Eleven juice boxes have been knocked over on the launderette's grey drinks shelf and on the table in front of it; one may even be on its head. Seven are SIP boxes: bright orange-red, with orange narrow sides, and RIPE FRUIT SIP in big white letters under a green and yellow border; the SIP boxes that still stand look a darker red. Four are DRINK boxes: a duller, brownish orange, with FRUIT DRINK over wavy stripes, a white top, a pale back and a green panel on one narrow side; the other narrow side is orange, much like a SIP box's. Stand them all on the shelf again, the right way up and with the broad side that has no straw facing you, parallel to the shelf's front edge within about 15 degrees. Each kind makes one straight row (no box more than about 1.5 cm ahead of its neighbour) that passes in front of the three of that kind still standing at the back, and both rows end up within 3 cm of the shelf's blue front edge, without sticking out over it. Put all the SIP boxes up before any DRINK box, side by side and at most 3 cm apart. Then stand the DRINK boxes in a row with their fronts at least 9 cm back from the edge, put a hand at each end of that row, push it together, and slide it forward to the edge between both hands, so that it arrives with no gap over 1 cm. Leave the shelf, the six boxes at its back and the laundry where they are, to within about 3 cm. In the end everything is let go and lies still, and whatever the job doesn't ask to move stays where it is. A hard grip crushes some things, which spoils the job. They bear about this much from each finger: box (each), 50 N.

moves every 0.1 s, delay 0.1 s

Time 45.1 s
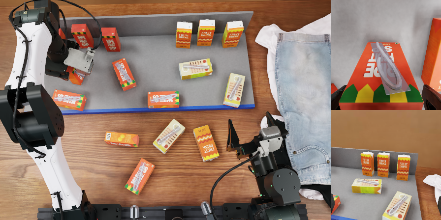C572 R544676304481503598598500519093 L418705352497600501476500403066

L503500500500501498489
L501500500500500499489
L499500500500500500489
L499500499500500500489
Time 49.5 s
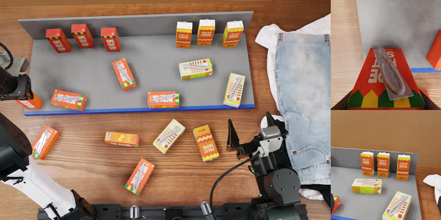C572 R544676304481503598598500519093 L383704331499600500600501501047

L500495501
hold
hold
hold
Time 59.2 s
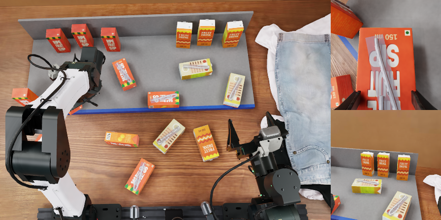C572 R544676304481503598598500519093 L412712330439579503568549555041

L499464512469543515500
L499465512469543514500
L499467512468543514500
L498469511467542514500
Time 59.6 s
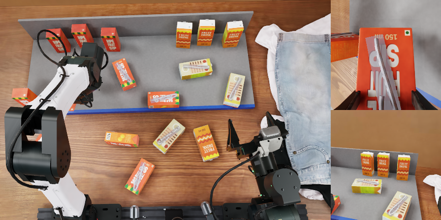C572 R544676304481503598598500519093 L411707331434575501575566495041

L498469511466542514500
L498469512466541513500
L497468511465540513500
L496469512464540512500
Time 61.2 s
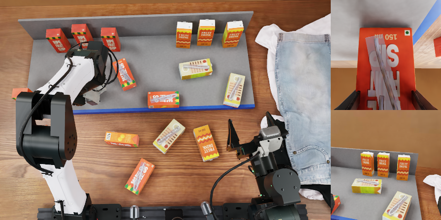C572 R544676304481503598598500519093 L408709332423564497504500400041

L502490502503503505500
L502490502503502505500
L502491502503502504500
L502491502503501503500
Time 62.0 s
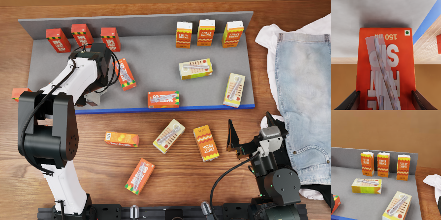C572 R544676304481503598598500519093 L408708332420560499502501400041

L500494501
L500497501
hold
hold
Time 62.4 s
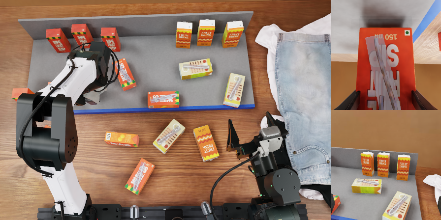C572 R544676304481503598598500519093 L408707332420561500502503400041

hold
L500504499498500500500
L500509499497500500500
L500510499496500500500
L500512498496500501500
L500512499496500501524
L500512499496500500524
L501512499496500500513
L501513498496500499500
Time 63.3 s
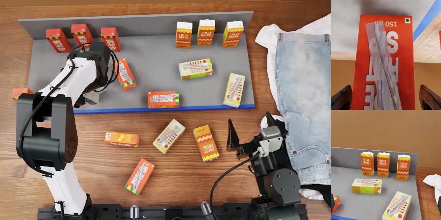C572 R544676304481503598598500519093 L408706332419559501502503400064

L502514499496500499500
L502514498495500499500
L505507501498500498520
L508498505502500498520
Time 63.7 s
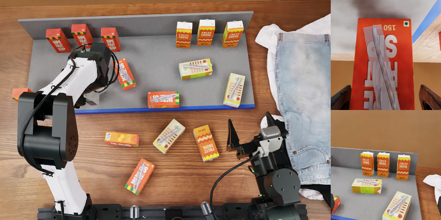C572 R544676304481503598598500519093 L408708332419559499502501400079

L512487505504499497510
L514481505505499496500
L518478504508495493500
L521476502510492489500
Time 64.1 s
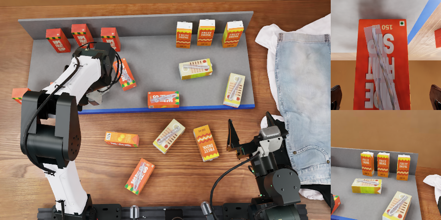C572 R544676304481503598598500519093 L411705332419559498502499400084

L522477503519482481500
L521480503526472475500
L519480503529465471500
L517481502529461470500
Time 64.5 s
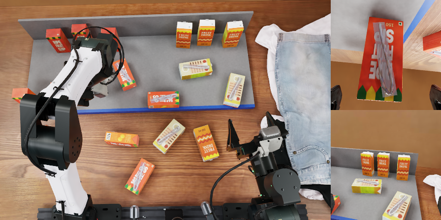C572 R544676304481503598598500519093 L418699333431572494522513403084

L511482501528458470500
L510481500526456471500
L507481501524455472495
L504481502523455472495
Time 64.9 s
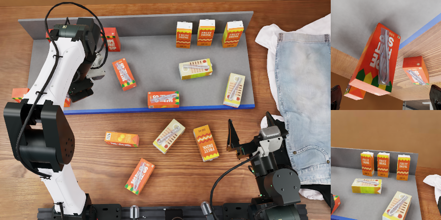C572 R544676304481503598598500519093 L418695333457590488567523430081

L500484502521454473489
L499485501520454473489
L497486502519455474489
L495487504518456475489
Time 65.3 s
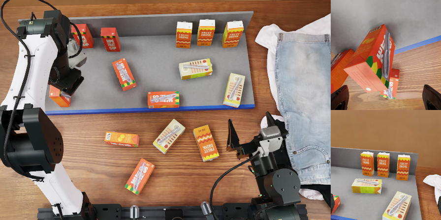C572 R544676304481503598598500519093 L414694332480597488593515466067

L490487505516465481492
L487488505513473486500
L493489503510484491500
L499489503508491493500
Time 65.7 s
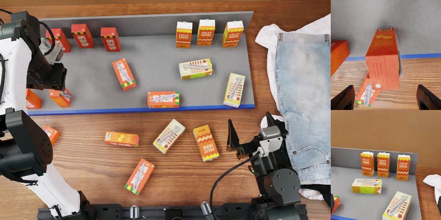C572 R544676304481503598598500519093 L409694333495600493600505497060

L504489503507496495500
L504489502506497495500
L503490501505498496500
L502490501505498496500
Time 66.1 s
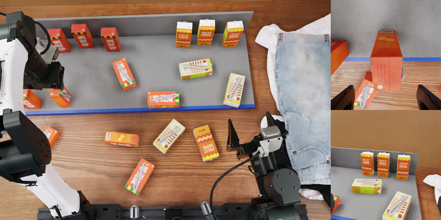C572 R544676304481503598598500519093 L409693333497600496600503500060

L501491501504499497500
L500495501503499498500
hold
hold
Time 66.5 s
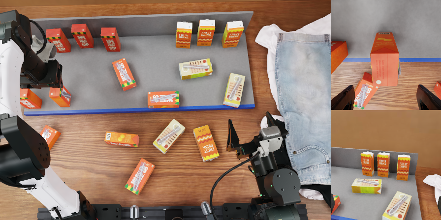C572 R544676304481503598598500519093 L410691334499600499600501501060

hold
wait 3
L499506499498500500500
L499511498
L499522500498499500500
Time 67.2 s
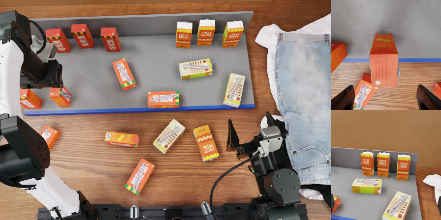C572 R544676304481503598598500519093 L409692334500600499600500502060

L499532500
L499533500
L499532499498499500500
L499525499
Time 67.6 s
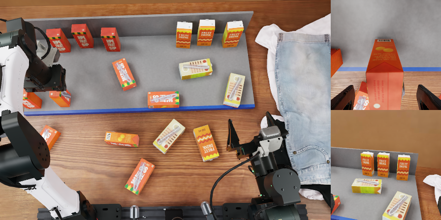C572 R544676304481503598598500519093 L409700335499600501600501502060

L500520499
L500514500498500500494
L500512500498500500494
L500510498497500500489
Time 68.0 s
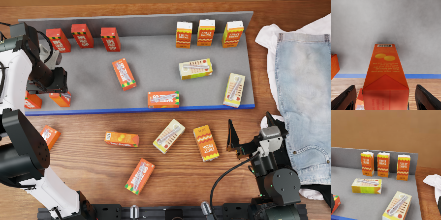C572 R544676304481503598598500519093 L409703335499600501600501502054

L500509499497500500489
L500508499497500500489
L500508499497500500489
L500508499497500500489
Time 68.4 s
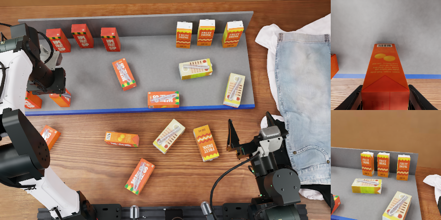C572 R544676304481503598598500519093 L409703335499600501600501502037

L500508499497500500489
L500505499498500500489
L500504499498500500489
L500504500498500499489
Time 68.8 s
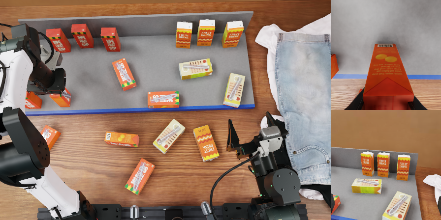C572 R544676304481503598598500519093 L409704334499600500600501502029

L500504500499500499494
L501504500499500499494
L501504499499500499494
L501504499499500499504
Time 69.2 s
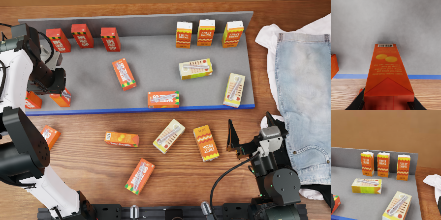C572 R544676304481503598598500519093 L409704335499600500600501503029

L501504499
L501504499
L501504499
L501504499
L501504499
L501504499
L500498502500499500500
L499492504501498500500
L500481504502491500500
L500471504503484500500
L499462504504468500500
L497456508506454501500
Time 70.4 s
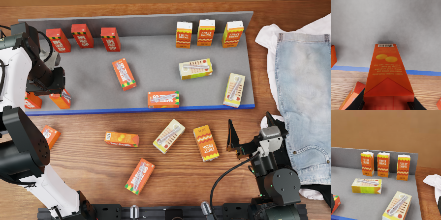C572 R544676304481503598598500519093 L409701333500600496599501516029

L492458507507446501500
L488462503507443501500
L481471499506442501500
L477477497506442501500
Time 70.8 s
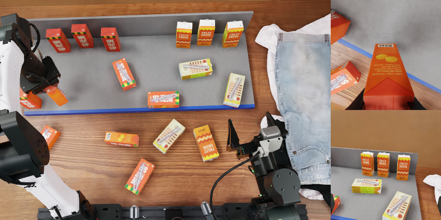C572 R544676304481503598598500519093 L405694332501600496572502569029

L476485496506442501500
L477491496506442501500
L482501496505445501500
L487510496505448501500
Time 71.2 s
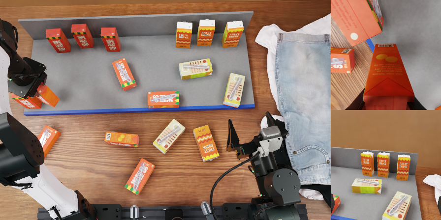C572 R544676304481503598598500519093 L397695330501600498529501596029

L494515496504464500500
L498515497504478501500
L499508500504489501500
L499501500504495501500
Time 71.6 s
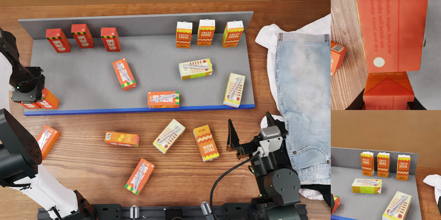C572 R544676304481503598598500519093 L396704329501600499500501600029

L499495501504498501500
L499495500503499501500
L499495501503499501500
L499495501503499501500
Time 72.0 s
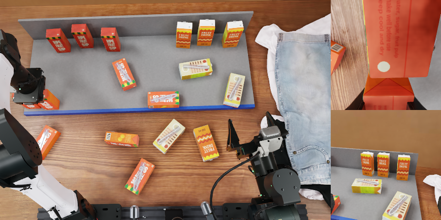C572 R544676304481503598598500519093 L396704329501600499499501600029

L499495501503500501500
L499495501503500501500
L499495501
L499495501
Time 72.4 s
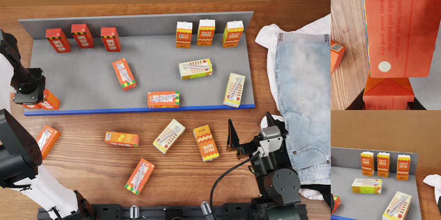C572 R544676304481503598598500519093 L396704329500600500499500600029

L499495501
L499495501
L499495501
L499495501
L499495501
L499495501
L499495501
L499495501
L499495501
L499495501
L499495501
L499495501
L499495501
L499495501
L499495501
L499495501
L499495501
L499495501
L499495501502500501521
L499495501502500501521
L499495500502500500512
L500495500
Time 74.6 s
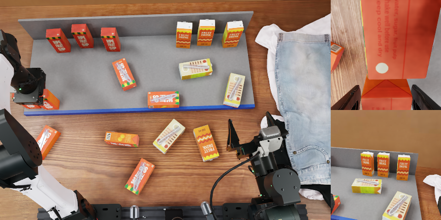C572 R544676304481503598598500519093 L396704329500600500499500600049

L499494500
L499494500
L499488502503500501520
L498482505504501502520
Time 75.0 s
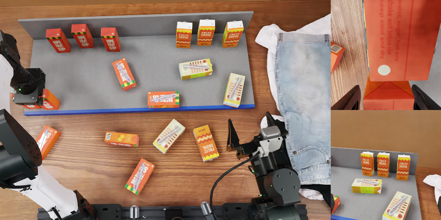C572 R544676304481503598598500519093 L396704329500600501498499600059

L499477504504501502510
L499472504503502501500
L500461504504508500500
L500453504505514499500
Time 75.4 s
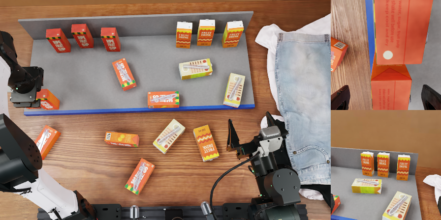C572 R544676304481503598598500519093 L396696328501600501501499600069

L499450495507528496505
L498450486508541493505
L497461478511549491500
L496472477515553490500
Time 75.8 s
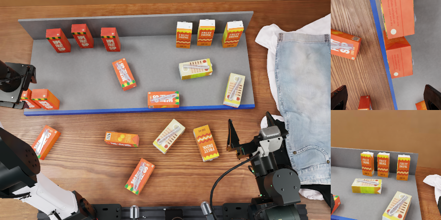C572 R544676304481503598598500519093 L395684322509600503527494596073

L498482474518555491500
L500489470520556492500
L502495467522555494500
L502498466526554495500
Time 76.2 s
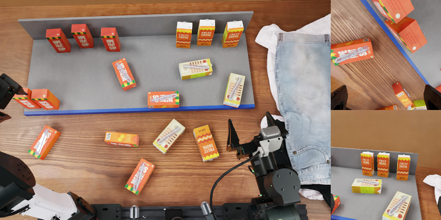C572 R544676304481503598598500519093 L392680312522597513566475571073

L502502467530551499500
L502505469533549501500
L501512474536547506500
L499517480538545510500
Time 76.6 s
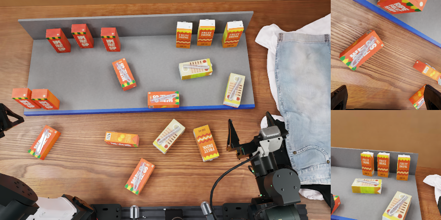C572 R544676304481503598598500519093 L391682298532591527587460530073

L501522486538544513500
L502524491538542516500
L503526494538539519500
L503527496537537521500
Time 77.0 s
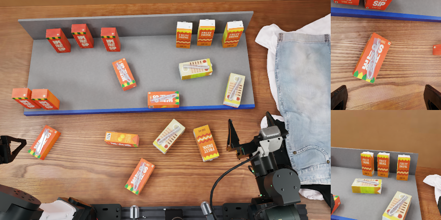C572 R544676304481503598598500519093 L390692291535582545594469484073

L502533497533531521500
L501539499530526520500
L502536501520517511500
L504530503511510503500
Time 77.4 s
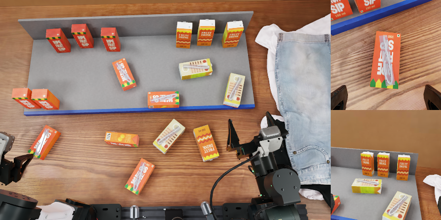C572 R544676304481503598598500519093 L389706289531575559589499455073

L503516505507505500500
L503507504505503498500
L503503504504502497500
L503503504503501497500
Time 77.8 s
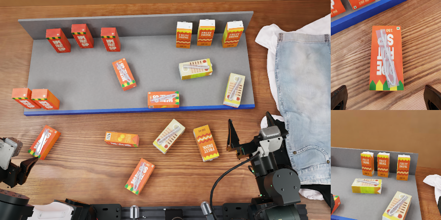C572 R544676304481503598598500519093 L390708289531574560588501452073

L502503503503501497500
L503503503503501497500
L502502503502501497500
L501500502
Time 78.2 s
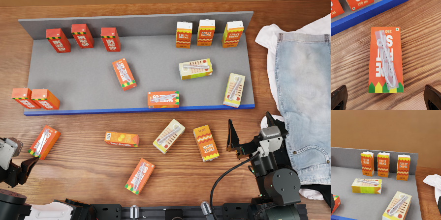C572 R544676304481503598598500519093 L390709289533572561588500452073

hold
hold
hold
hold
